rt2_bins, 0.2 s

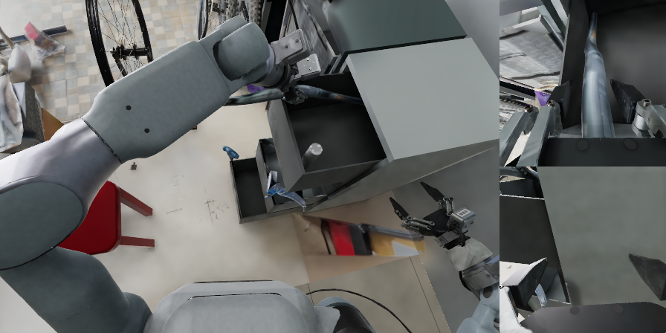R 301 -448 689, 88 36 -30, 38 -92 1, 101. L 557 -182 760, 33 -59 -74, -94 -23 -24, 49. Camera 151 4 1300, 33 -7 -94, -3 -100 6

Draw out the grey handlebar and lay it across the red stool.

0 128 128 128 128 128 128 0 128 128 127 129 128 127 242
